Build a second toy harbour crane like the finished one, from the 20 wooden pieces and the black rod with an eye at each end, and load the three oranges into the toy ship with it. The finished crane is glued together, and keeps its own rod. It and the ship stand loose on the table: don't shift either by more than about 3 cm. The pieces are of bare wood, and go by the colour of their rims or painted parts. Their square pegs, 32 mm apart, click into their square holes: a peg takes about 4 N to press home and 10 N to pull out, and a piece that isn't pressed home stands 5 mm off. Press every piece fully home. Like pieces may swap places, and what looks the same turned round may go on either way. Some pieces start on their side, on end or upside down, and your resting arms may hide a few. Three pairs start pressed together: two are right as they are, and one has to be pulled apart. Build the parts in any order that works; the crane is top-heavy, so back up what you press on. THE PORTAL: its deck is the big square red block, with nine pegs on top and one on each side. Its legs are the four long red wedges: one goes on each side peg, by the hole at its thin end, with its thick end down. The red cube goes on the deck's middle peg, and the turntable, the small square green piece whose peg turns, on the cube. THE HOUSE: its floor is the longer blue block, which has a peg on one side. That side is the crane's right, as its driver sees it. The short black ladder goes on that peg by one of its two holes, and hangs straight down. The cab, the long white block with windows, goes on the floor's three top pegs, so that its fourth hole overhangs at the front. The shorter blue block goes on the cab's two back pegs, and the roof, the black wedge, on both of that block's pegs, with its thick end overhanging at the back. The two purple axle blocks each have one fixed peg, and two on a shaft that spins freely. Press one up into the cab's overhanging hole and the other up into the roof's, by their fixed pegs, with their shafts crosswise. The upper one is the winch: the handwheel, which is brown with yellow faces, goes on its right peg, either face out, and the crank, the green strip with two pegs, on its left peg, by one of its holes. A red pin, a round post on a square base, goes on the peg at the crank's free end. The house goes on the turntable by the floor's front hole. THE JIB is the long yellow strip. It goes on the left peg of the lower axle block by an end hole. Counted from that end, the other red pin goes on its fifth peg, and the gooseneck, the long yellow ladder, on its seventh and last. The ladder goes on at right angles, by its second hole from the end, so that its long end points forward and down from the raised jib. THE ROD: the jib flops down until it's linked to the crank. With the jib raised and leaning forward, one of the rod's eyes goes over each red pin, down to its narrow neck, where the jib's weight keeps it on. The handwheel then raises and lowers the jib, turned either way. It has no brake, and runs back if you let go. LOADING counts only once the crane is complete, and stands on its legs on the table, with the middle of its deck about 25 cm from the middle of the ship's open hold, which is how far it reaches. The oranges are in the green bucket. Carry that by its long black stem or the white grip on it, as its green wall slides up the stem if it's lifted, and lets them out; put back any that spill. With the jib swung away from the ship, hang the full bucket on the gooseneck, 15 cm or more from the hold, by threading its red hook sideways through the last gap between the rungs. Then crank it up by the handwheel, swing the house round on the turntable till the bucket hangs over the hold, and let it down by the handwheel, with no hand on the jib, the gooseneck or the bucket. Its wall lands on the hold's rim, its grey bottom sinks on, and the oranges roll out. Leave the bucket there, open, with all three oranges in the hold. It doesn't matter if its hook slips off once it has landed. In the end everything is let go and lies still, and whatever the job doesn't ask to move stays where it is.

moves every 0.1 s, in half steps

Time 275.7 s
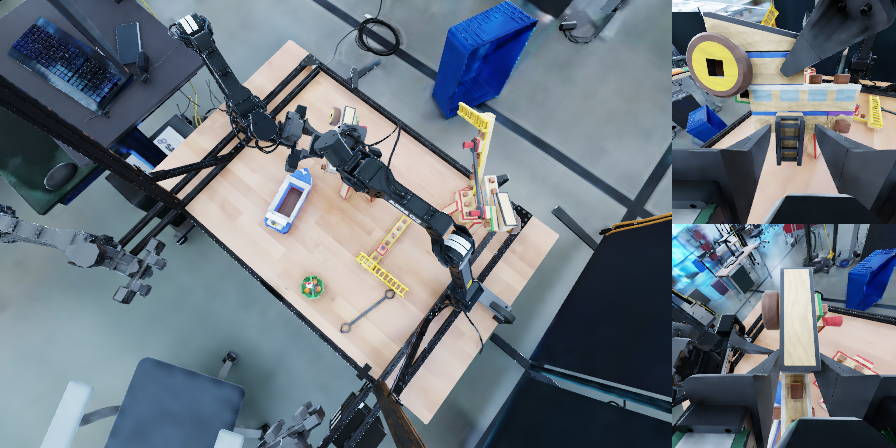C576 R498718361488560579594533490031 L486730362594533492488509401049

L496500501
L486498500
L470490505
L459488507
R500496498499490494490 L464486504
